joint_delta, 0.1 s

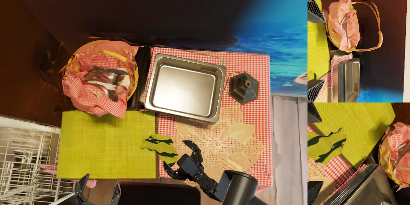R joints -21 -48 41 -135 -63 61 -21, 376 -34 127, 45 52 -73, 77 -63 2, 108. L joints 72 11 7 -149 9 -3 -5, 268 216 222, 96 -17 -24, -18 -98 1, 108. Camera 376 40 1131, 18 2 -98, 8 -100 -1

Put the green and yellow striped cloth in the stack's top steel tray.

R472468571506438488440500
